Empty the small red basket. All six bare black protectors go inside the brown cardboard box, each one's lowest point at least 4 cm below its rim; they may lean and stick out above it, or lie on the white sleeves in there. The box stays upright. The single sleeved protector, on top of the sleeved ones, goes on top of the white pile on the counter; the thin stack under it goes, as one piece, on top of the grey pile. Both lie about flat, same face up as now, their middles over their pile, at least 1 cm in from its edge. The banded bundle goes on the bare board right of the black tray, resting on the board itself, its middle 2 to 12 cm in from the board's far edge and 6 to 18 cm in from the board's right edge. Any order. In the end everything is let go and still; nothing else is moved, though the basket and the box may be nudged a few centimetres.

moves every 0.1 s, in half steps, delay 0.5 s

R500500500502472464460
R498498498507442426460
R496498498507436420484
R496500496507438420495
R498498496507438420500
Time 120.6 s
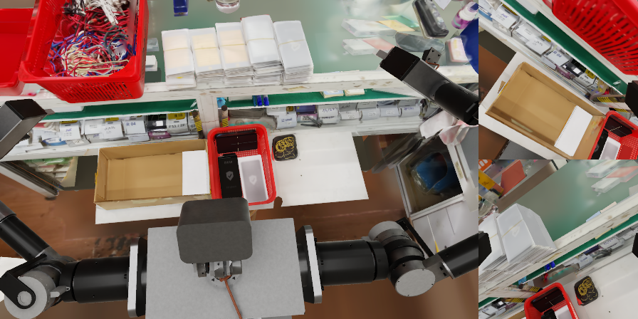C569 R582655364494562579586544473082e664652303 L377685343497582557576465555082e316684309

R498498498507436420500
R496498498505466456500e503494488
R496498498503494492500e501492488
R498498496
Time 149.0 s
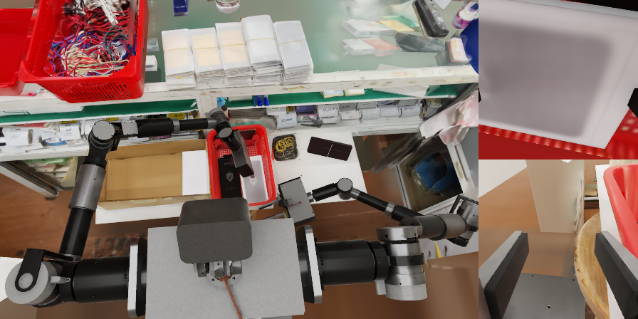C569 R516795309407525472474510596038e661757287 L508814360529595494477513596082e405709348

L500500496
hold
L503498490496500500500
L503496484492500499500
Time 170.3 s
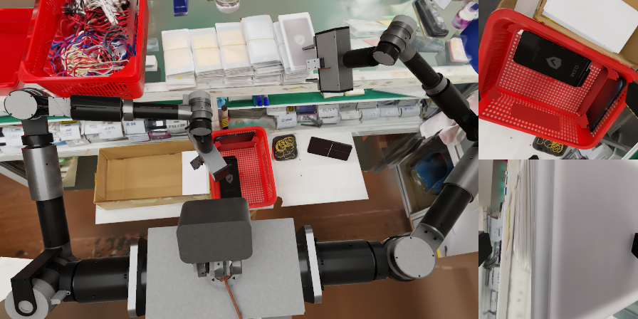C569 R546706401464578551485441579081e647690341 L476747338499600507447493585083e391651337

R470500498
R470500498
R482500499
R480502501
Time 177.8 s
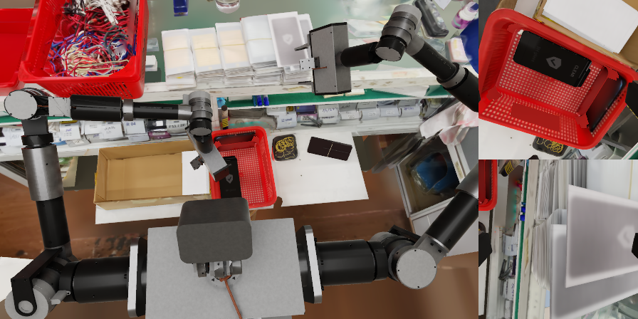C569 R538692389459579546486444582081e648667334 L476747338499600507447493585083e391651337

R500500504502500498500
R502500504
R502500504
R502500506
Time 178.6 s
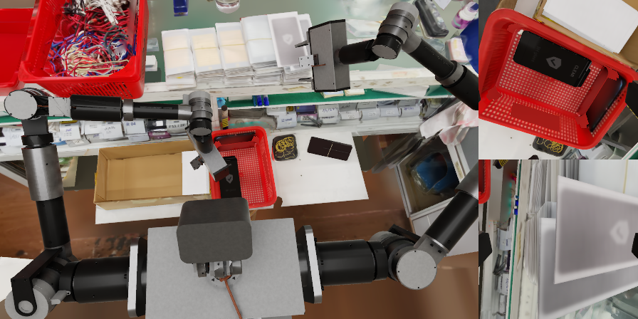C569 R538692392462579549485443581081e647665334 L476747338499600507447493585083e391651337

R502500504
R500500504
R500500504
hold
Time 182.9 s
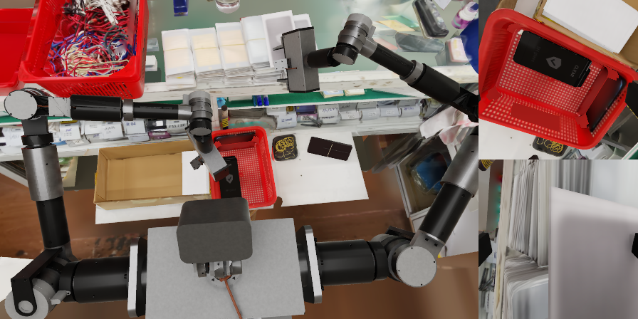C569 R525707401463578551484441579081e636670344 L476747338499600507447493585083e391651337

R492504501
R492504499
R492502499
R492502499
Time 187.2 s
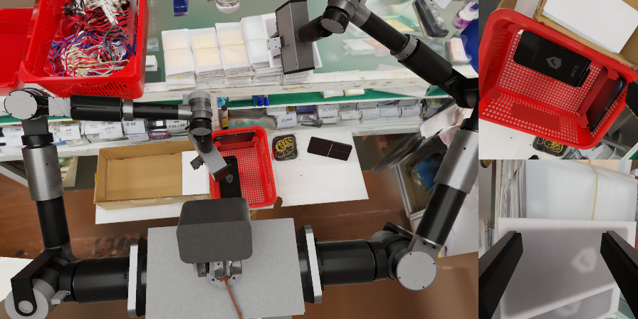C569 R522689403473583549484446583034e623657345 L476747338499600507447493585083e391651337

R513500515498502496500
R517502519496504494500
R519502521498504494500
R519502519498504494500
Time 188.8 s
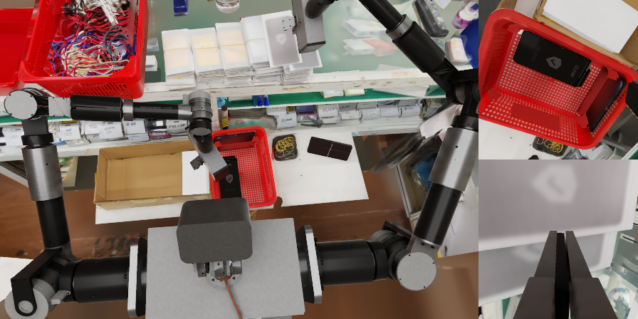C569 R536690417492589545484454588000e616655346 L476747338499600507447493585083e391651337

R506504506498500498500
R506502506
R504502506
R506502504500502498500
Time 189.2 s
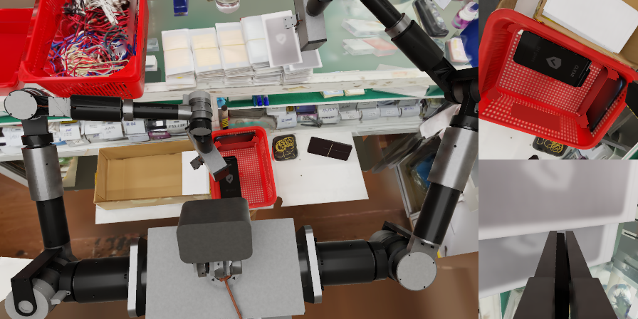C569 R539692419495589544484455588000e616655347 L476747338499600507447493585083e391651337

R506502504
R504502504
R504502504
R504500504498502498500
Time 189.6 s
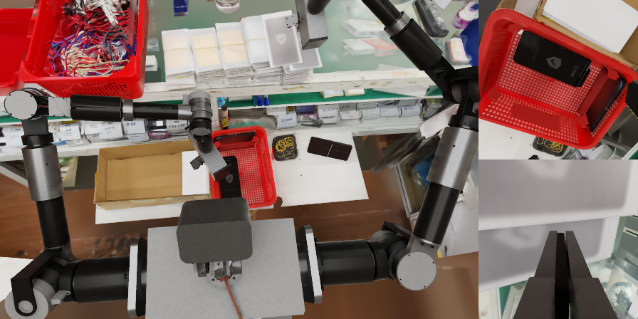C569 R540692421497590544484456589000e615655347 L476747338499600507447493585083e391651337

R504500504
R502500504
R502502504
R504502504
R504502502
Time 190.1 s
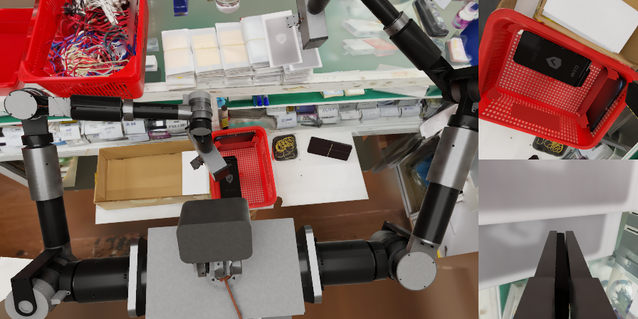C569 R541693422499590543485457589000e615655347 L476747338499600507447493585083e391651337

R502500502500500498500
R504500504
R504502504
R504502504500502498500
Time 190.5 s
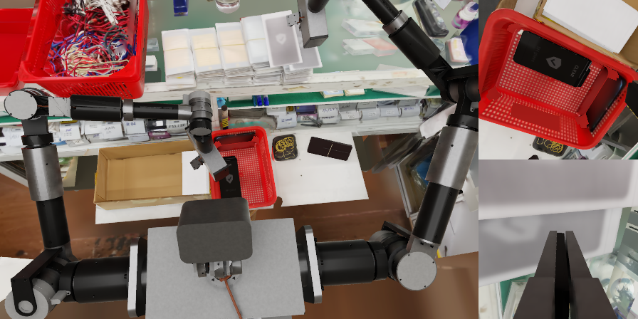C569 R542693422499590543485458589000e614655347 L476747338499600507447493585083e391651337

hold
hold
hold
hold
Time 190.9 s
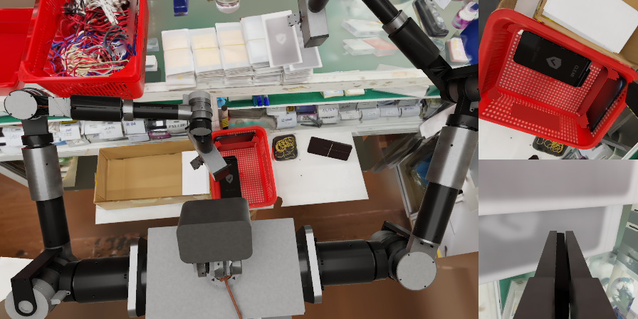C569 R543694423500590543484458589000e614655348 L476747338499600507447493585083e391651337

hold
R500510500e502504502
R498530500e506512504
R500534502e506514504
R502516500e502508502
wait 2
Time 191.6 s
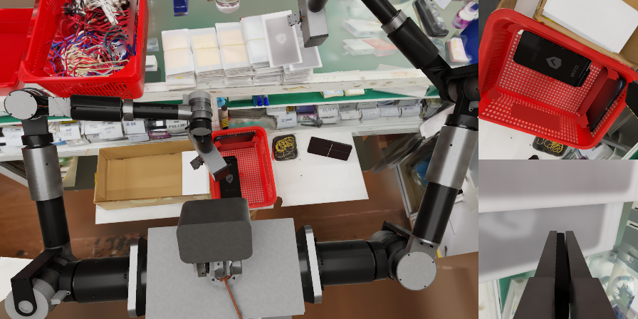C569 R543694424501590543485458589000e614655348 L476747338499600507447493585083e391651337

hold
hold
R500502500
R500504502
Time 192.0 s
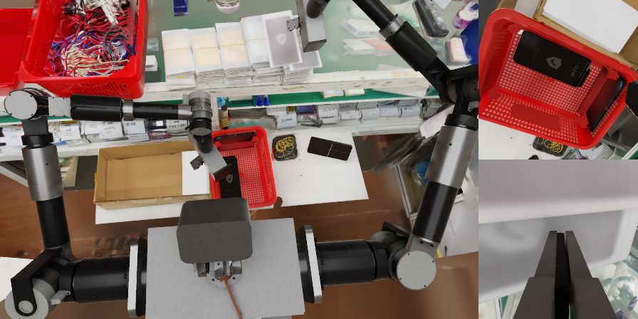C569 R543699424502590543484458589000e615657348 L476747338499600507447493585083e391651337

R500506500
R500506500
hold
R500502500
R500504500
R500506500
R500506500
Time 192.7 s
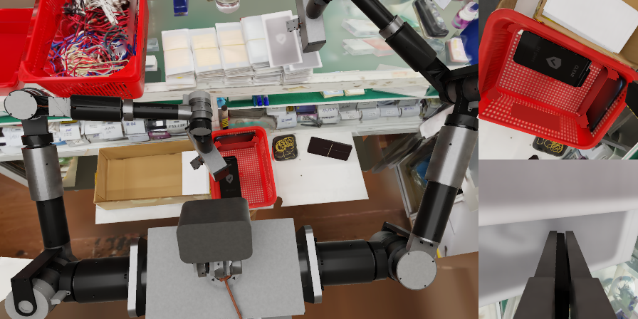C569 R543700424502590543485458589000e615657348 L476747338499600507447493585083e391651337

R500500500
hold
hold
R500498498
hold
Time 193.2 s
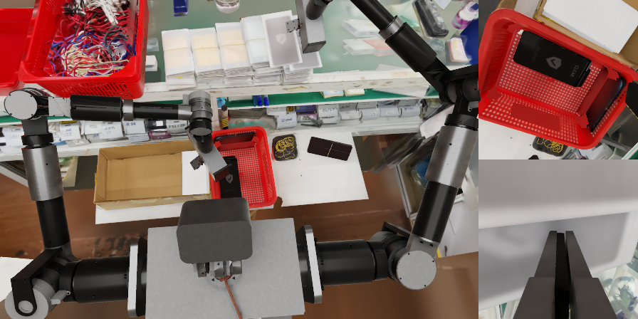C569 R543700424501590543485458589000e615658349 L476747338499600507447493585083e391651337

hold
R500500500
R496498500
R496498500
R494500500
R494500500
hold
R498500500
R496500500
R494500498
R494498500
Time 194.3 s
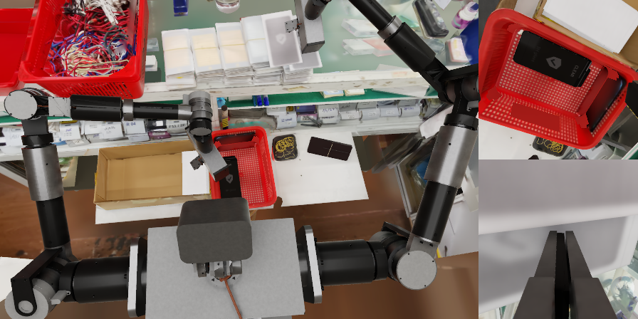C569 R542700424502590543484458589000e615658349 L476747338499600507447493585083e391651337

R496500500
R494500500
R494500500
R494500498
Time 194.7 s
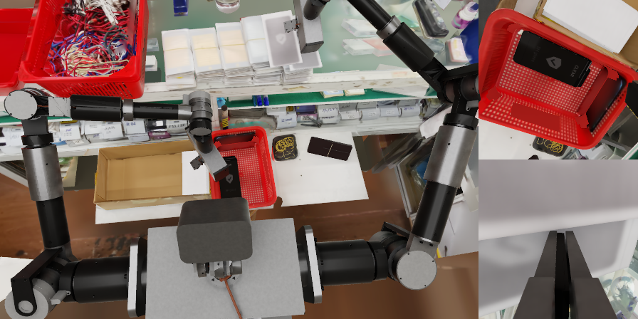C569 R541700424502590543484458589000e614658349 L476747338499600507447493585083e391651337

hold
R498500500
R496500500
R494500500
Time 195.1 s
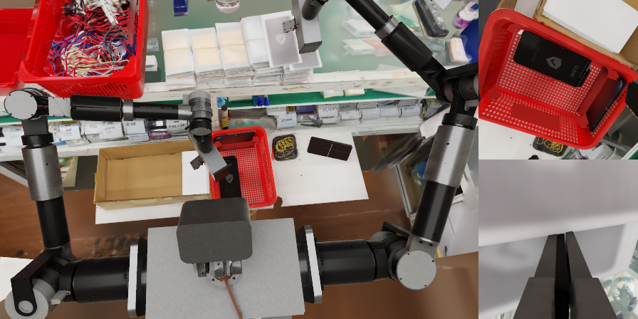C569 R540700424502590543484458589000e613657349 L476747338499600507447493585083e391651337

R494500500
R494500500
R494500500
R494500500
R496500500
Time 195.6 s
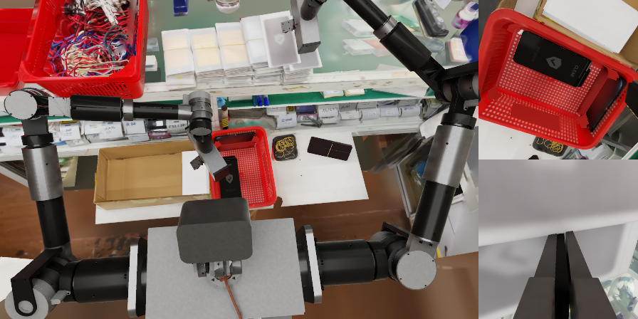C569 R540700423502590543484458589000e612657349 L476747338499600507447493585083e391651337

hold
R496500500
R494500500
R494500500
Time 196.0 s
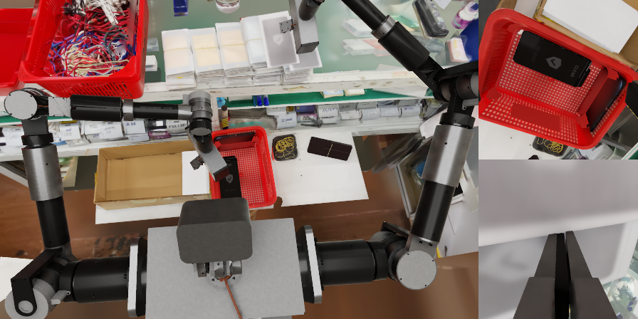C569 R539700423502590543484458589000e612657349 L476747338499600507447493585083e391651337

R494500500
R494500500
R494500500
R496500500
R496498500
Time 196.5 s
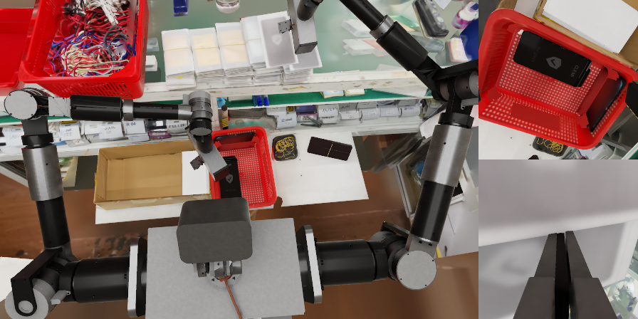C569 R538700423502590543484458589000e611657350 L476747338499600507447493585083e391651337

R494500500
R494500500
R494500500
R494500500
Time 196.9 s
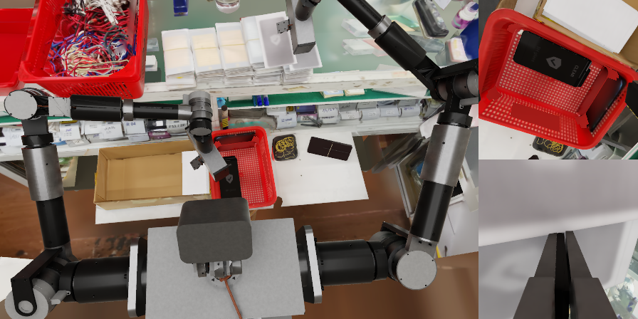C569 R537700423502590543484458589000e610657350 L476747338499600507447493585083e391651337

R494500500
R494500498
R496500500
R496500500
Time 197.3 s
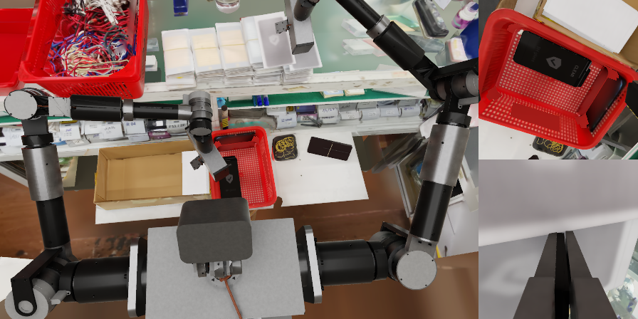C569 R536700423502590543484458589000e609657350 L476747338499600507447493585083e391651337

R496500500
R496500500
R494500500
R494500500
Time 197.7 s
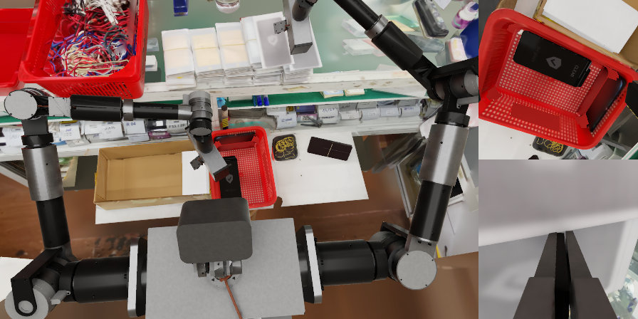C569 R535700423502590543485458589000e608657350 L476747338499600507447493585083e391651337

R496500500
R496500500
R494500500
R494500500
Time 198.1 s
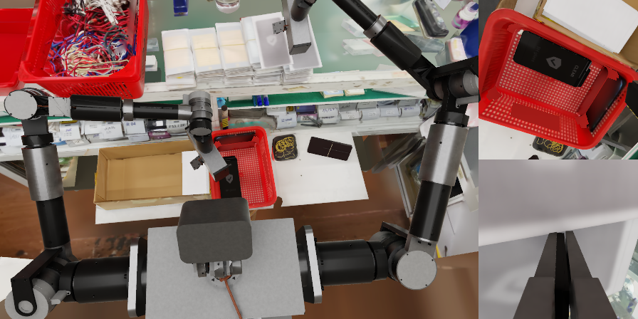C569 R534700423502590543484458589000e608657350 L476747338499600507447493585083e391651337

R494500500
R494500500
R494500500
R496500500
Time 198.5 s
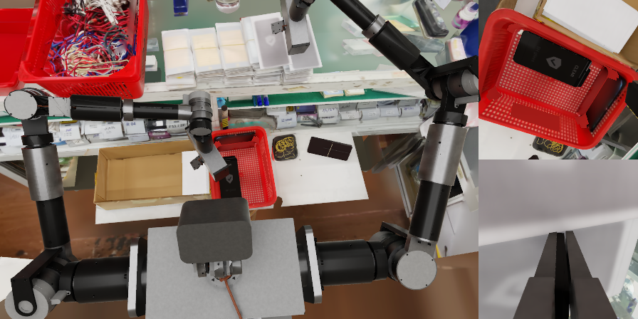C569 R533700422502590543484458589000e607657350 L476747338499600507447493585083e391651337

R496500500
R494500498
R494500500
R494500500
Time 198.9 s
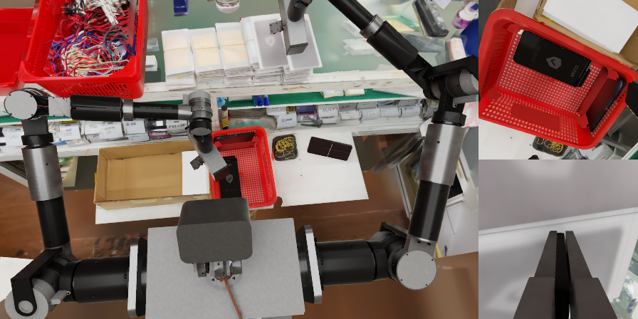C569 R532700422502590543484458589000e606657350 L476747338499600507447493585083e391651337

hold
R496500500
R496500500
R496502500
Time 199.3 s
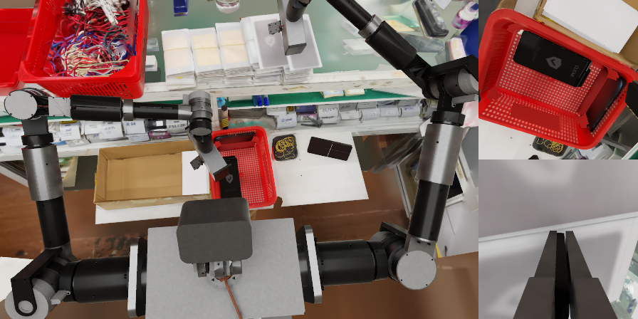C569 R531700422502590543484458589000e605657351 L476747338499600507447493585082e391651337

R494502500
R494500500
R494500500
hold
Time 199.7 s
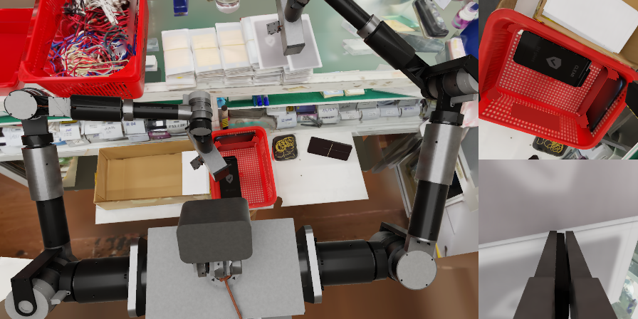C569 R530700422502590543484458589000e605657351 L476747338499600507447493585082e391651337

hold
hold
hold
hold
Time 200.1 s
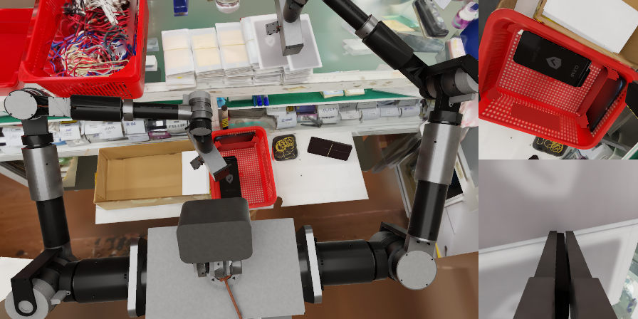C569 R529701422502590543484458589000e604657351 L476747338499600507447493585082e391651337

R490500499e492500501
R474502500e476500504
R470502500e472498504
R484502499e486498501
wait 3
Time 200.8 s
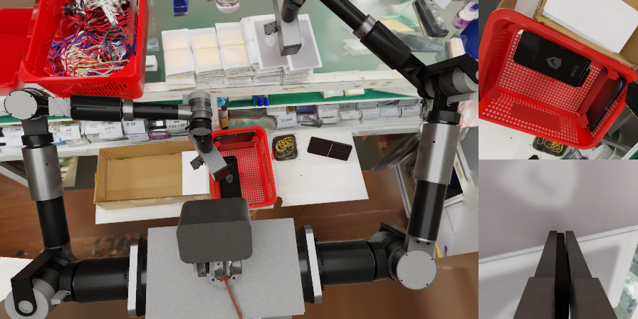C569 R527701422502590543485458589000e603657351 L476747338499600507447493585082e391651337

hold
R502502500
R500504500
R500504500
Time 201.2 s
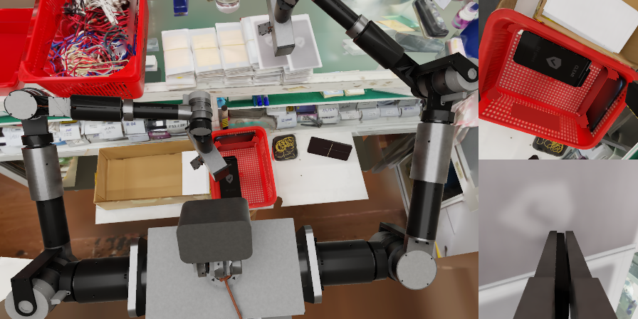C569 R524701422502590543484458589000e599656352 L476747338499600507447493585082e391651337

R500506500
R500500500
R500500500
R500500500
R500498498
R502496498
hold
R492500499
R484502499
R476502498
R472504500
R474506500
R474504500
R472500500
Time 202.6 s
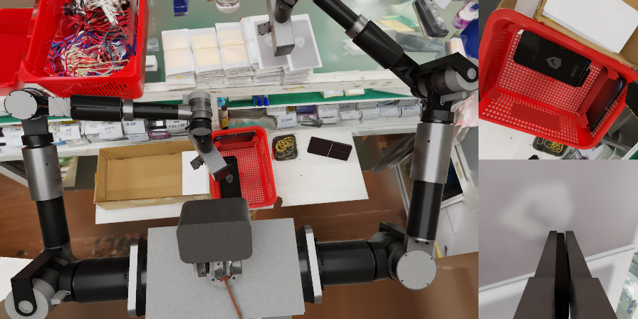C569 R524701422502590543485458589000e599656352 L476747338499600507447493585082e391651337

R474500498
R487478491
R497454486
R506440466
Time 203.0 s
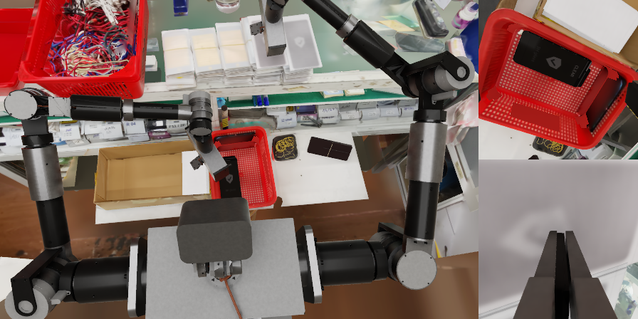C569 R518701422502590543485458589000e594656352 L476747338499600507447493585082e391651337

R514436447
R510462469
R504492496
hold
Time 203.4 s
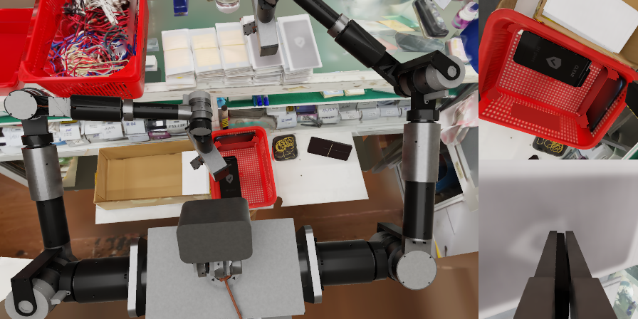C569 R514699421502590543485458590000e590655351 L476747338499600507447493585082e391651337

hold
hold
hold
hold
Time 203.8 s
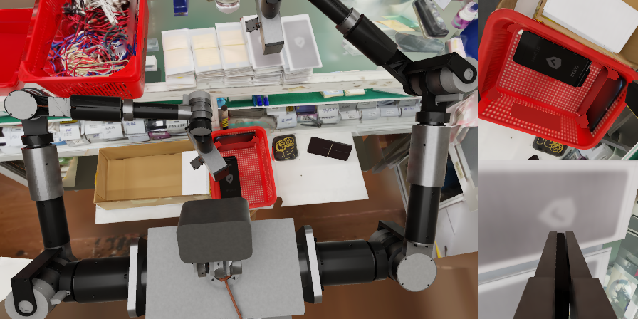C569 R516688413501590543484458589000e592649348 L476747338499600507447493585082e391651337

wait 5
R503500488498498502540
R506500476496496506540
R508498474494496506540
R508498474494498506540
R508500474495498508524
R508500474496496506505
R508500476494496506500
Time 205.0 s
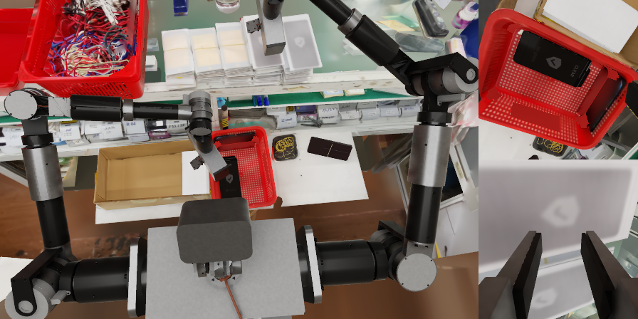C569 R516689412500591542484459590031e593650349 L476747338499600507447493585082e391651337

R506500476494496506500
R508500474496498506500
R508498474496498506500
R508498474494496506500
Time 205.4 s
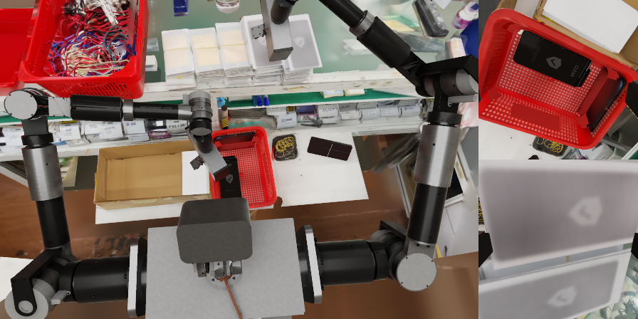C569 R518689406495592538484462591081e599651348 L476747338499600507447493585082e391651337

R508500474494496506500
R508500474495496508500
R508498474495496508500
R508498474494496506500
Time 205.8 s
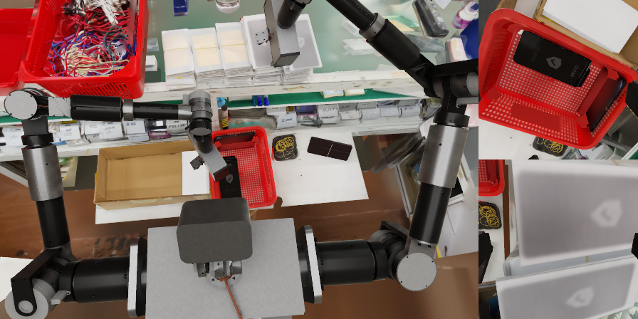C569 R519689401490594534483465592081e604652348 L476747338499600507447493585082e391651337

R505500484
R505500484496498504500
R506500476496498506500
R508500474496498506500
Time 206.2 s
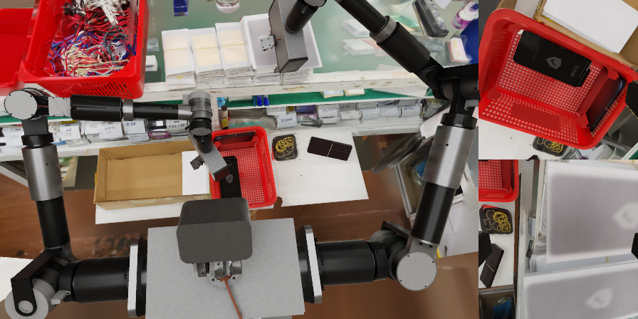C569 R521689395484594529482468593081e609653348 L476747338499600507447493585082e391651337

R508498474494496506500
R508498474494496506500
R506500474496496506500
R508500474496496506500
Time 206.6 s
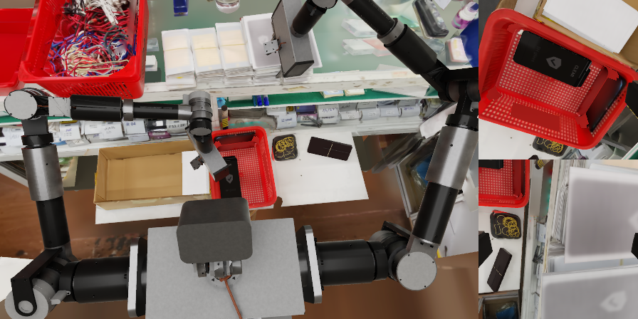C569 R522688390480595525481471594081e613655348 L476747338499600507447493585082e391651337

R508500474494498506500
R505498486496498504500
R503498486498498504500
R503500480496498506500
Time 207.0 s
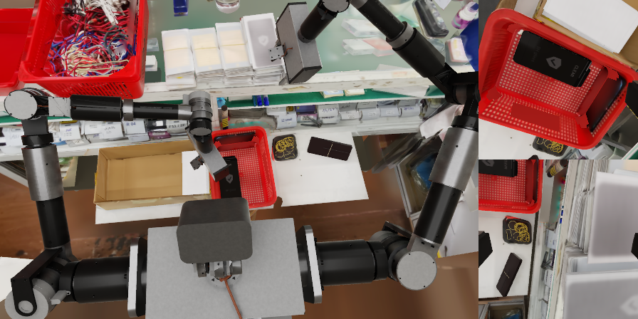C569 R523688384476595521480474594081e617656347 L476747338499600507447493585082e391651337

R505500482496498504500
R505500484498498504500
R505500486498498504500
R505500488496498504500
